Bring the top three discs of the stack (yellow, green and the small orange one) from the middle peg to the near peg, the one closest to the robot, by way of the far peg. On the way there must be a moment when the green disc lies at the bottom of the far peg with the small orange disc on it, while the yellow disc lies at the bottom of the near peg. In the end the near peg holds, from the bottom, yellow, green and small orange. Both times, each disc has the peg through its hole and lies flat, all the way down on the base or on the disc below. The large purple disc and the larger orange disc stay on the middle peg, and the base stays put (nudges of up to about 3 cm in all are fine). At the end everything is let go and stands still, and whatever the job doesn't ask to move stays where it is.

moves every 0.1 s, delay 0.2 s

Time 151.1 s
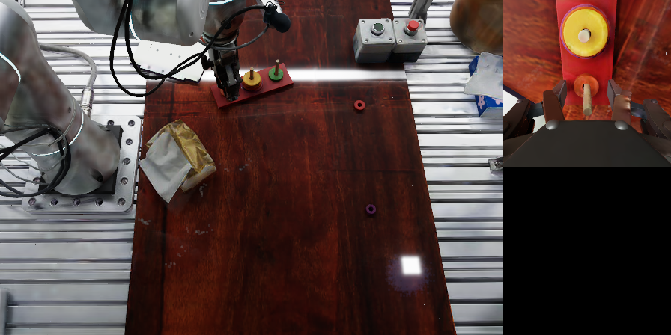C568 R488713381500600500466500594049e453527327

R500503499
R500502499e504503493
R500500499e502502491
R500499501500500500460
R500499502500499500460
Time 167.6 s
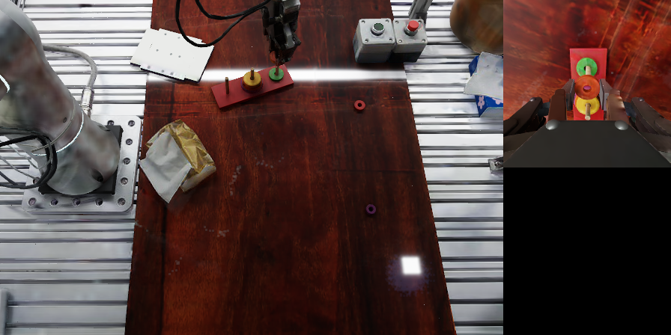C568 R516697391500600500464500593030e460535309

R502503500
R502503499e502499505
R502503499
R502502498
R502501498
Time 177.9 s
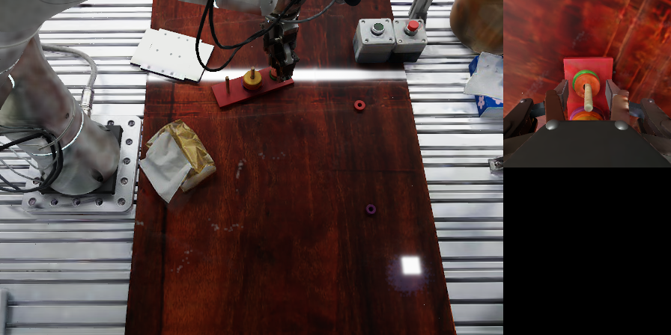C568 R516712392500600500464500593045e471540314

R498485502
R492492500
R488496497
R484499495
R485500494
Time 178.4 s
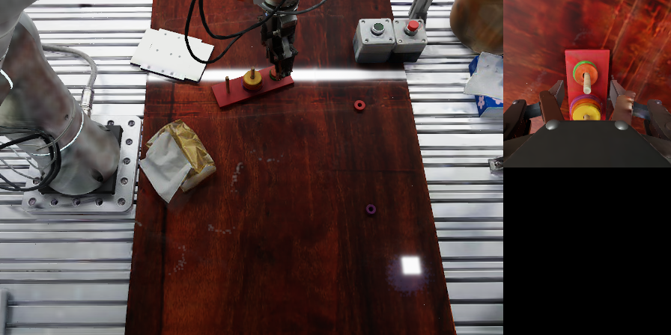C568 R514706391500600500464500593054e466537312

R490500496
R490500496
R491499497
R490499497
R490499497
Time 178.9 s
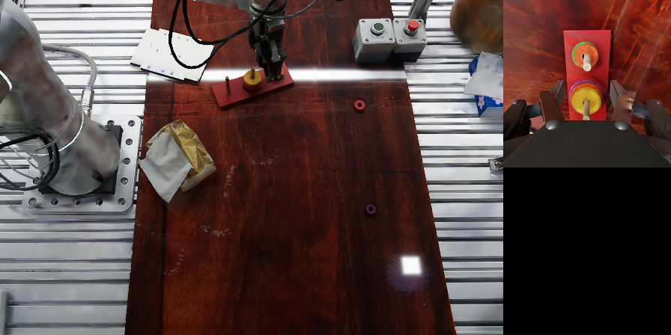C568 R509706389500600500464500593054e462535312

R491500497
R492500497
R493500497
R495499498
R496501499
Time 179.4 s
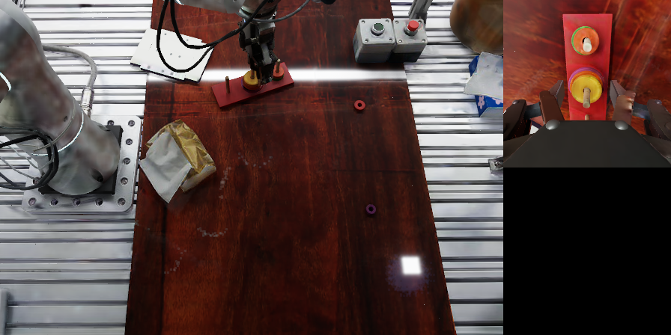C568 R505706387500600500464500593054e460534312

R497502500
R497504499
R497504498
R497503499
R498503499
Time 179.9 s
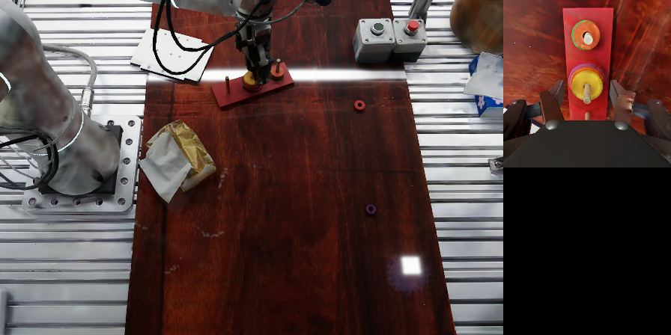C568 R504707387501600500464500593054e459534312

R499504500
R498504500
R498504499
R499504500
R499504500
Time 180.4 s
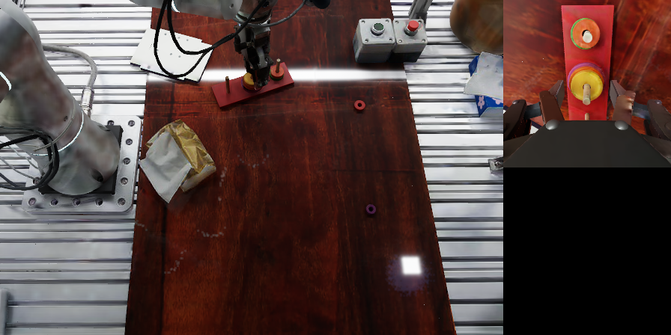C568 R503708386501600500464501593054e460534312

R498504500
R499504500e505504494
R498504500e505505494
R498504500
R499502501
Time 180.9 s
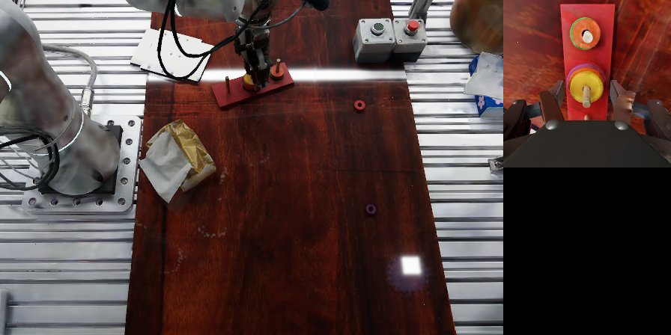C568 R503710386501600499464501593054e461535312

hold
R500500500
R500500501501501500460
R500500501501501500460
R500500499500500500460
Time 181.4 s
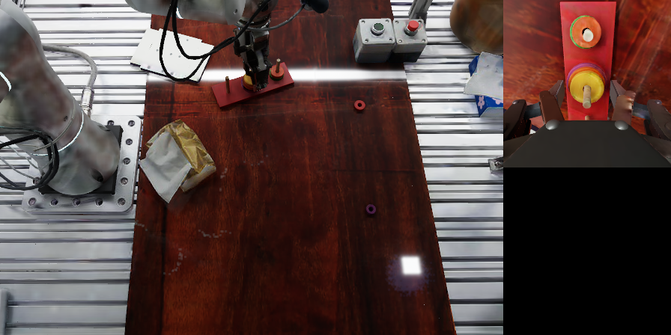C568 R503710387500600500464500593053e462536311

R500500498500500500460
R500500498500500500460
R500500498500500500460
hold
hold
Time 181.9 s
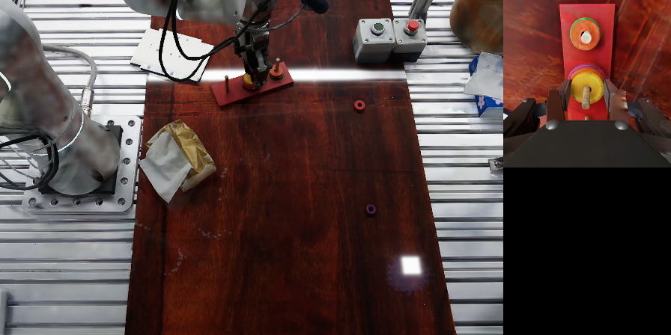C568 R503710387501600501464500593040e462536311

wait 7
R501496501
R503492502
R503488504
R503486506
R502486505
R502486504
R502487504
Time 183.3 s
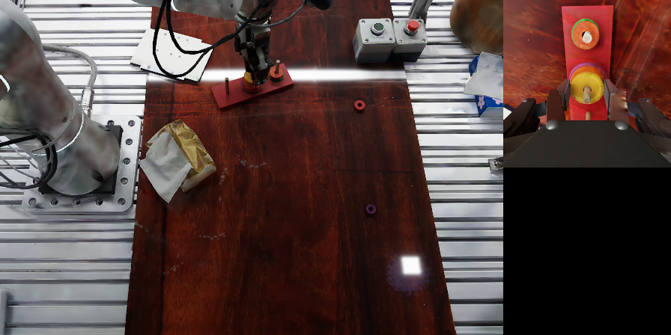C568 R503707386500600500465500593040e459534310

R502487504
R501487504
R502486504
R502486504
R502486504
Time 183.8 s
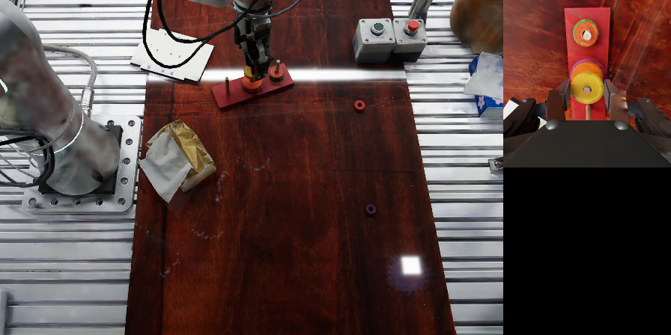C568 R503701386500600500465500593040e454532309

R501487504
R499487503
R494491501
R490496499
R485500497
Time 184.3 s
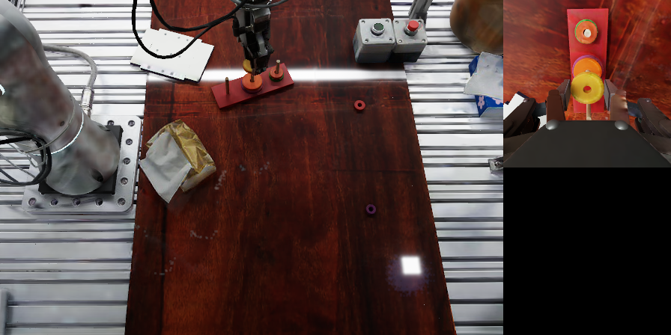C568 R503696386500600500465500594040e449530308

R484500496
R486500496
R491500498
R491500499
R491500499
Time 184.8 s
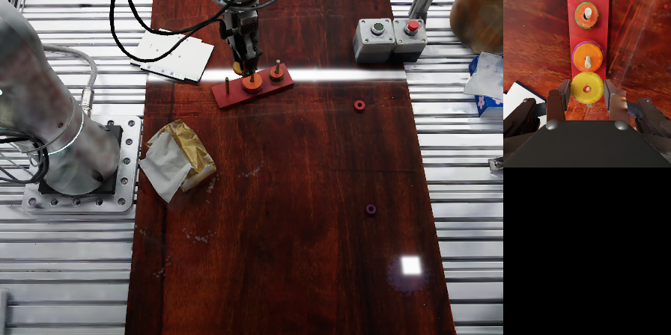C568 R497696384501600500465500593040e443528308

R490500499
R491500498
R492499499
R493499499
R494499500
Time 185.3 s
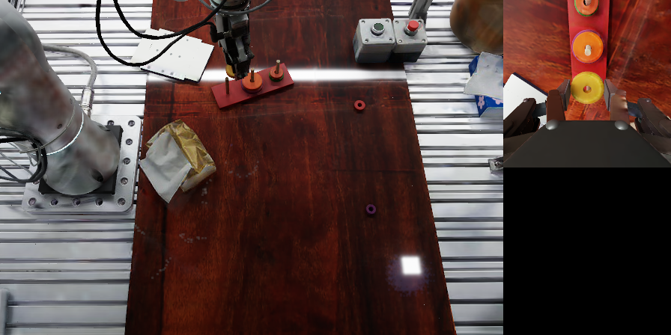C568 R493696383500600500465500594040e440527308

R494500500
R494500500
R495500500
R495500500
R496499501
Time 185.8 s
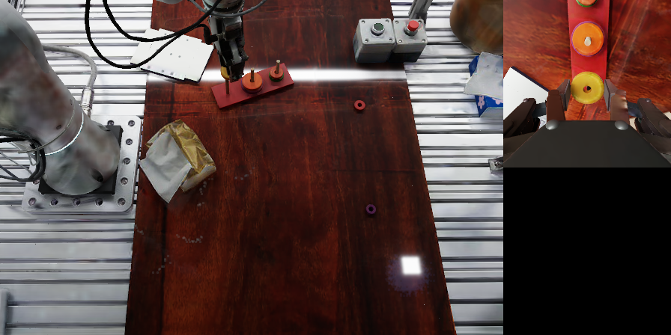C568 R491696382501600500465500593040e437526309

R497500501
R499501502
R499502501
R499503501
R498503501
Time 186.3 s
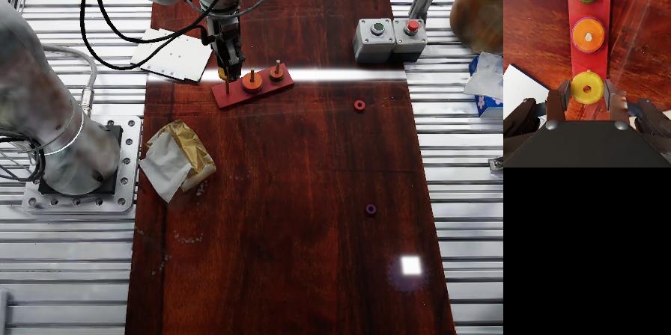C568 R490696381501600500464500593040e436526309

R498503501
R498503501
R498504501
R498504501
R498503501
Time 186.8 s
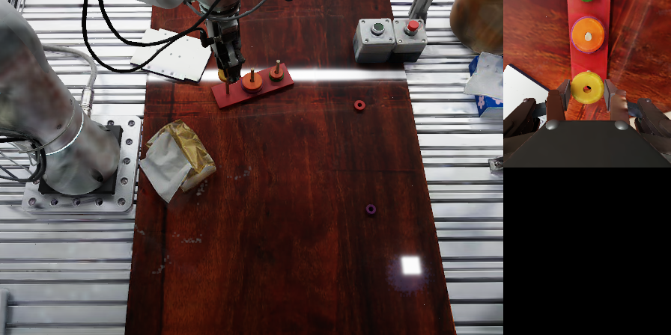C568 R490698381501600500464500593040e438526309

R499503501
R499502502
R499501501
R499500502
R499500502
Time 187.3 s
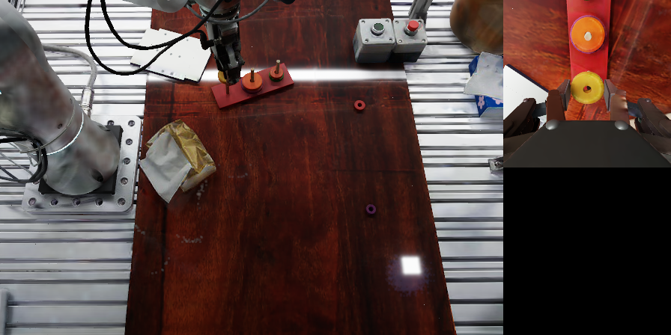C568 R489699381501600500464500593040e439526310

R499500502
R499500502
R499500502
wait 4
R500500499
R499500498
R499500497
R500500497
R501499498
R501500499
hold
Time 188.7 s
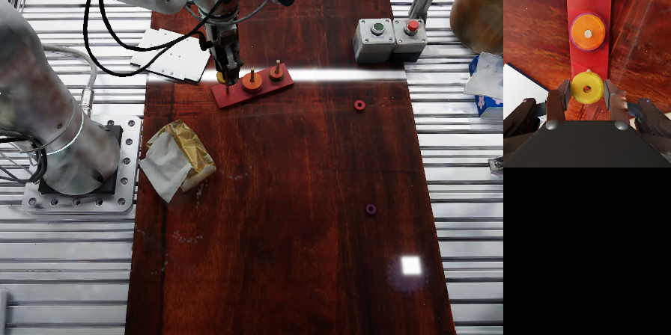C568 R489699381500600501464500593040e439526309

R500500499
R500501498
R501501498
R501501498
R501501499
R501502499
R501502498
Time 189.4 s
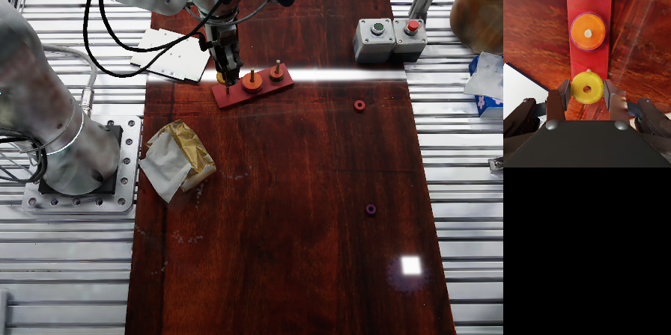C568 R489699381500600501464500593040e439526309

R500503498
R500500500
hold
hold
hold
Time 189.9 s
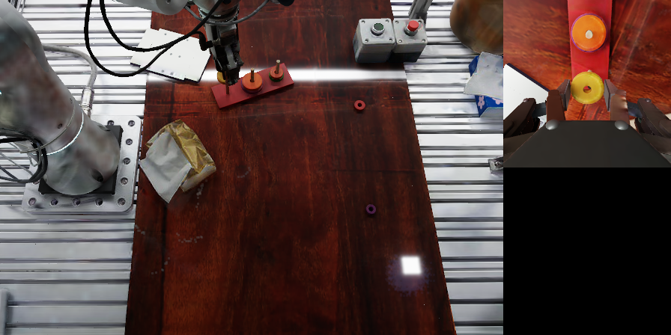C568 R489699381501600501464500593040e439526310

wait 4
R500500498
R501500496
R501500494
R500501495
R500501497
R500500498
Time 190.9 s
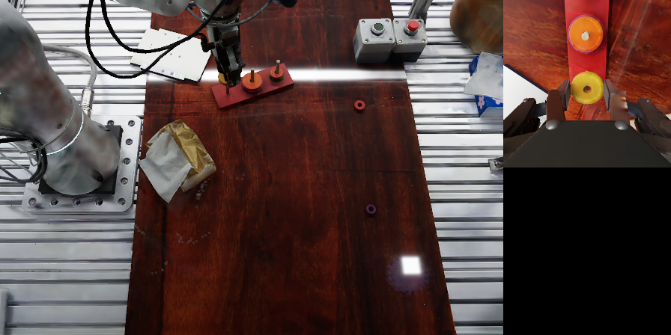C568 R490699380501600501464500593040e439526309

R500500499
R501499499
R500499501
R499499502
R498501504
R498502504
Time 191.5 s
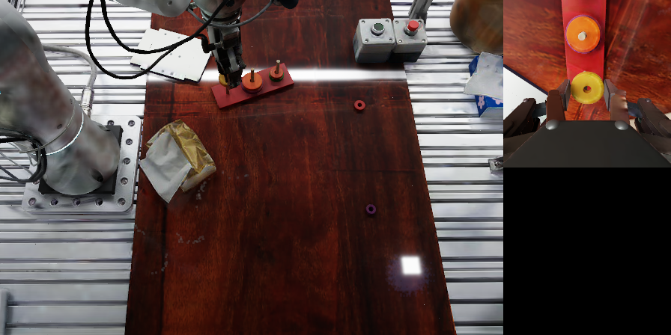C568 R490699380501600500465500593040e439526309

R498503502
R497502500
R495501499
R495500498
R495499497
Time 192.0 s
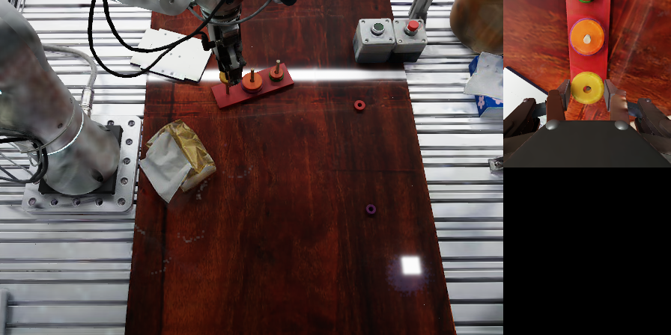C568 R490699381501600501464500593040e440526310

R497500497
R499501497
R501502499
R501503500
R501504502
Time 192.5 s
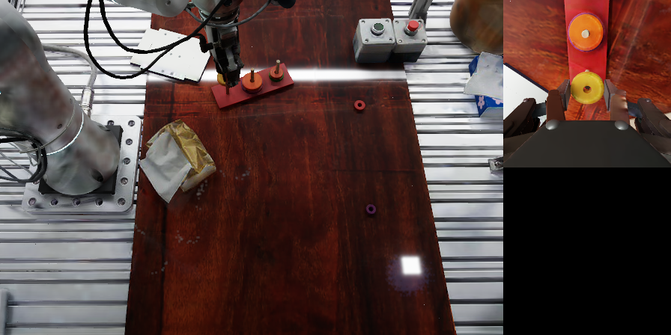C568 R489700380501600500464500593040e439526309

R501502502
R500502501
R501502501
R500503501
R500500500
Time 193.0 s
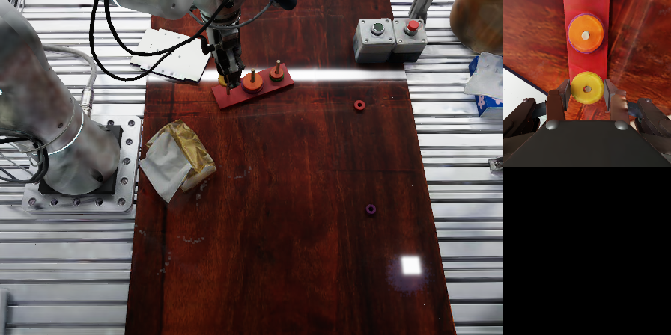C568 R489701380501600500464500593040e441527310

R500500500
hold
hold
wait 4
R499505500
R498509499
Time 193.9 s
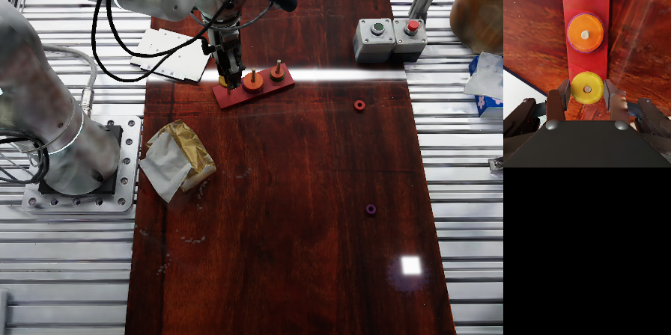C568 R490701380500600500464500593040e442527310

R496509496
R497510496
R498510498
R498510497
R498509496
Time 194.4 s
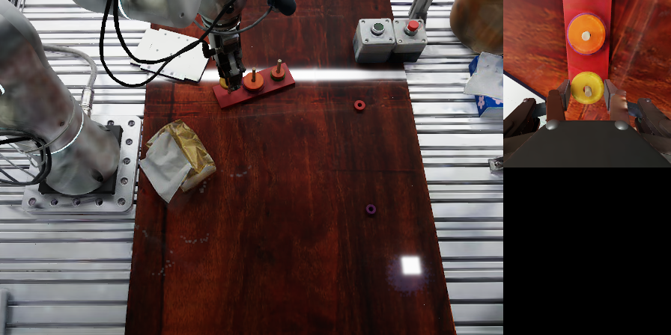C568 R490704381501600501464500593040e445528311

R498509498
R498509498
R498508497
R498506497e508505494
R498506498e508506493
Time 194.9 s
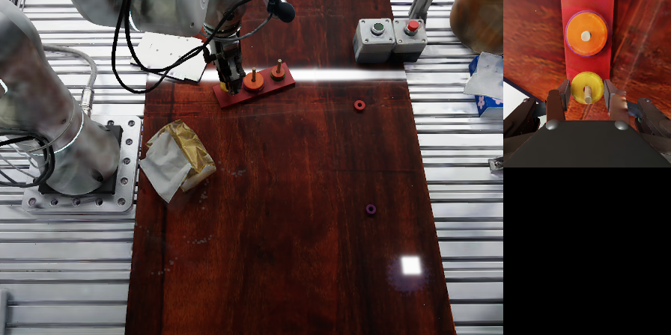C568 R490708381501600501464500593040e450529312

R498506499
R499505499
R500504499
R500504499
R500503499
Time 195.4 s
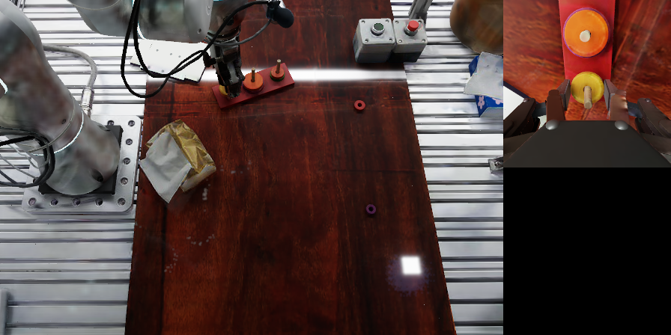C568 R489710380501600501464500593040e453531310

R500503499e505505493
R500503499e505505492
R500503500
R500503500
R501503499
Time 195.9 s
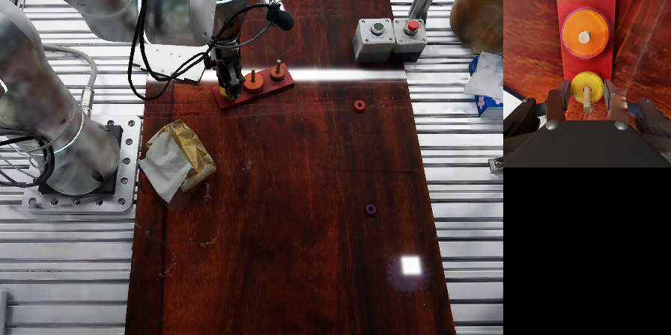C568 R489712380501600500464500593040e455533309

R500503500
R501503500
R500503500e506506492
R501503499e506507490
R500502500
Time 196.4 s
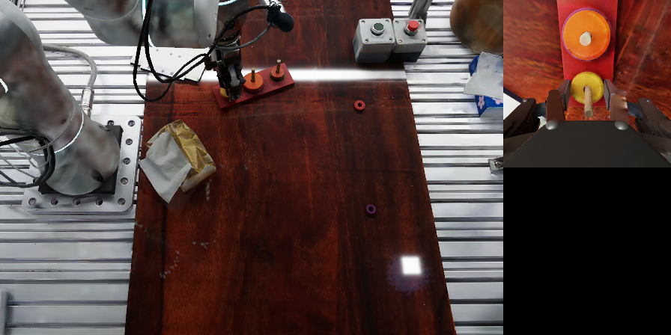C568 R490713380501600500464500593040e457534308

R500501501500501500514
R500500500500500500514
R500500500500500500514
R500500500500500500507
hold
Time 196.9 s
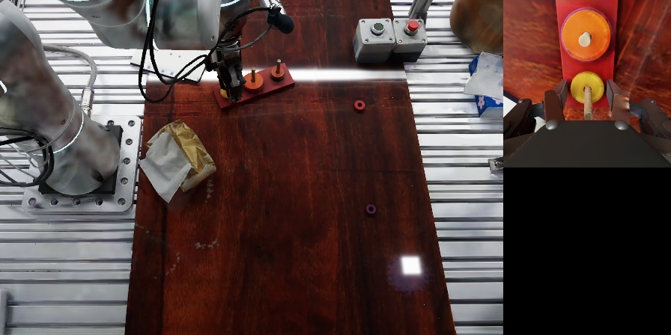C568 R490714380501600500464500593050e458535306

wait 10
R500492500
R500484500
R506482504
R510485508
R514491509500499499491
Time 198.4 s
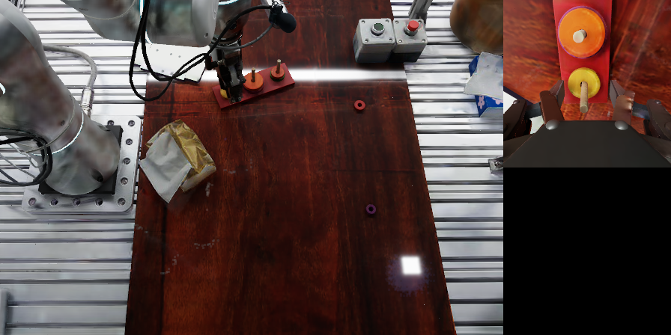C568 R490711379500600500465500594054e456534306

R516496509500500499491
R515499509501500500492
R515500508e512509494
R515499507
R512499508
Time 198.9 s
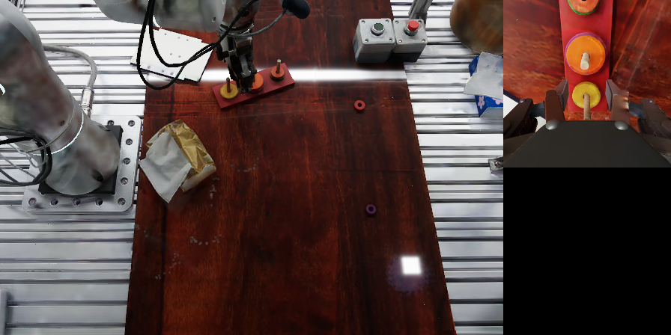C568 R495708382501600500464500593044e456534305

R512499508
R513500508
R515500508
R515500508
R515500507
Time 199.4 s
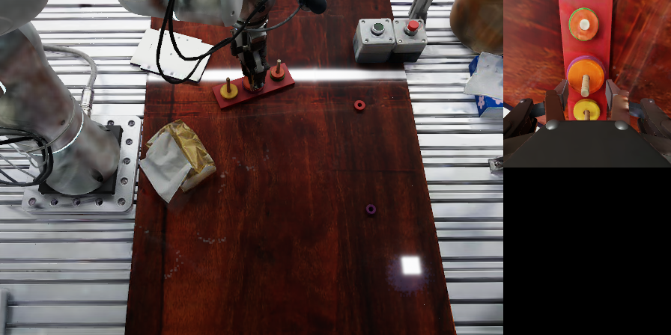C568 R501708385500600500464500593044e461537304

R512500506
R512500505
R511500505
R512500505
R511500505
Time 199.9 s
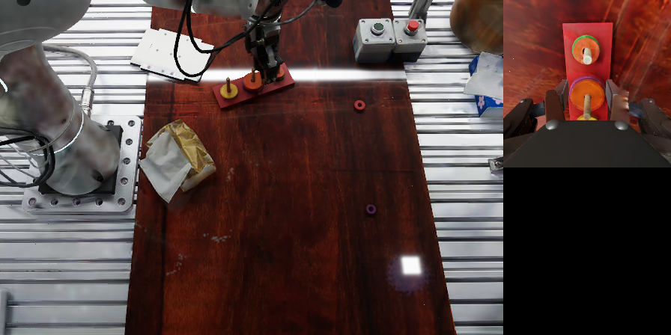C568 R508708388500600500464500593044e465540304

R510501505
R509501504
R508501503
R507500503
R505500502
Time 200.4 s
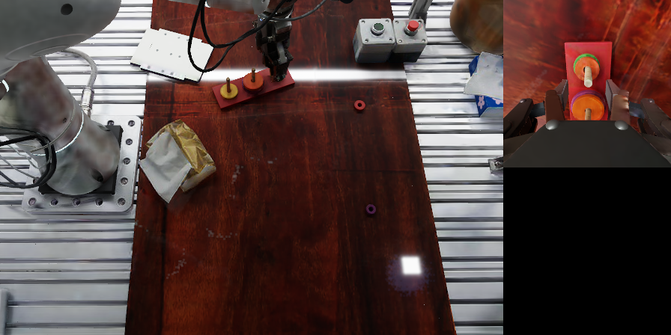C568 R513708390500600500464500593045e468542305

R504502502
R504503502
R504504502
R504503502
R503503501
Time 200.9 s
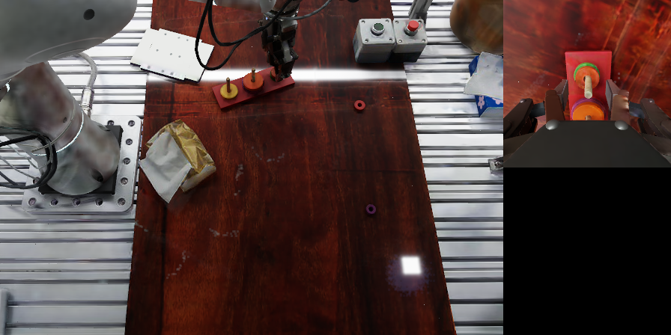C568 R516709391500600501464500593045e470543305

R503503501
R502502500
R500502500
R500503500
R499504500
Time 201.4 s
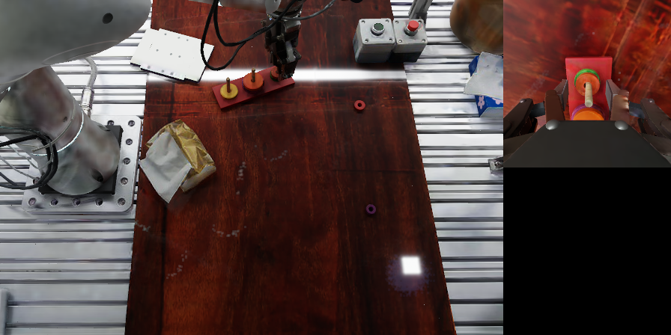C568 R517709392500600501464500593045e472544306

R499504500500500500500
R499504499
R498504499
R498504499
R498504500
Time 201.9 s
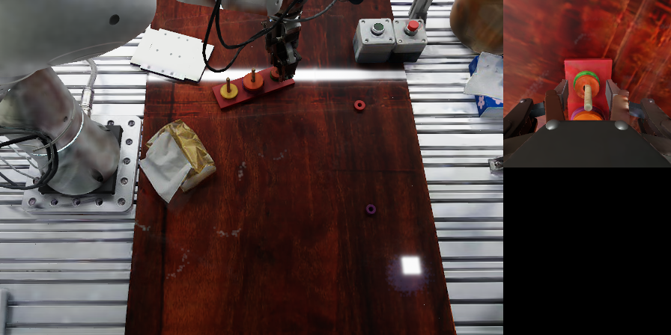C568 R517711392501600501463500593045e473545306

R499504500
R498503500
R499501500
hold
R499500501500500501460
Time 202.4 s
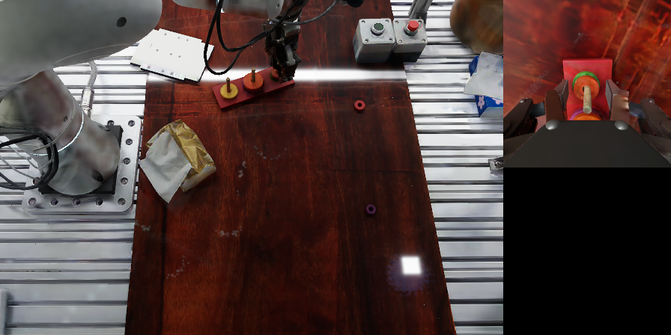C568 R517712391501600500463500593045e473545306

R499500501500500501460
R500499502500500500460
R500499501500500500470
R499500501500500500470
R499500501500500500470
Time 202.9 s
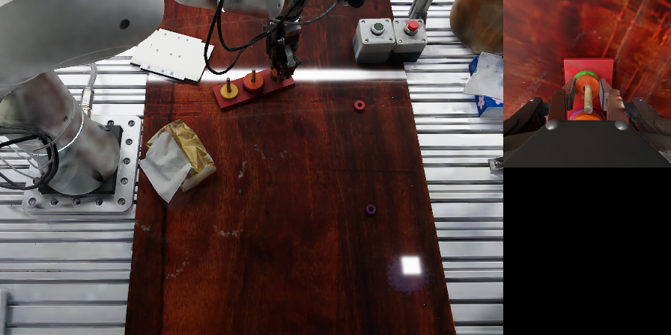C568 R517712391500600500463500593029e474546306

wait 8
R502495502
R503491503
R504488504
R504487503
R503487501
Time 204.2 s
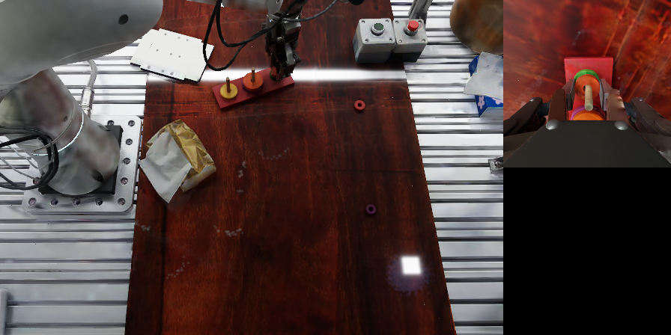C568 R517711392499600500464500593029e473545306

R503487501
R502487501
R502487501
R502488501
R503488501
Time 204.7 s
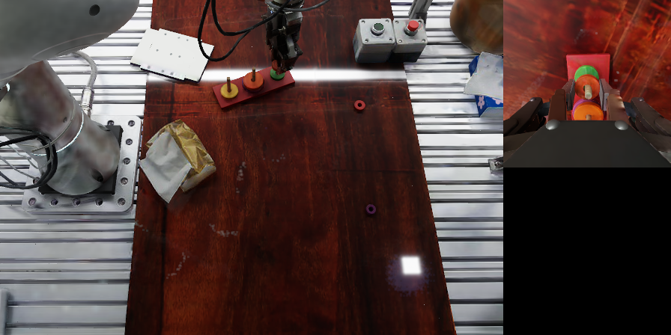C568 R517706392499600500464500593029e470543306

R503487500
R503487500
R502487501
R502487501
R501487501
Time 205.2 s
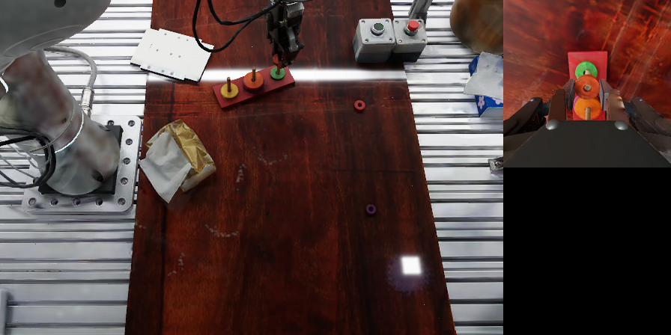C568 R517700392499600500464500593029e466540305

R500488500e488492502
R495492497e487491502
R491496494
R486500493
R486501493
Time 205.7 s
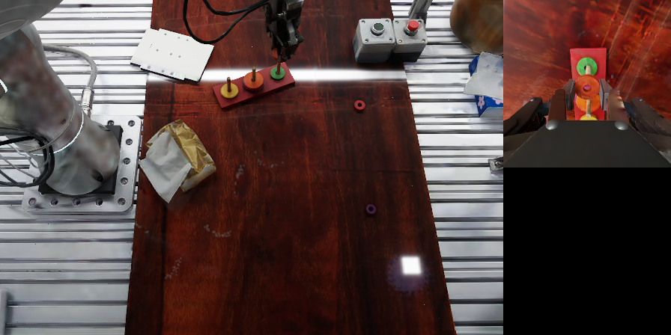C568 R516695392500600500464500593029e461537305

R487501494
R491500495
R491500495
R491500496
R491500495
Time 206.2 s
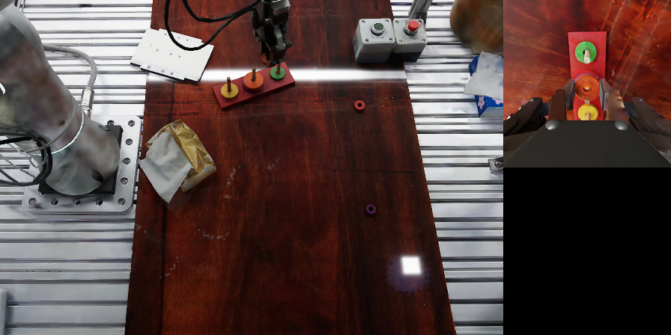C568 R511696389500600500463500593029e457535304

R492500496
R493500496
R493500497
R494500497
R494500497
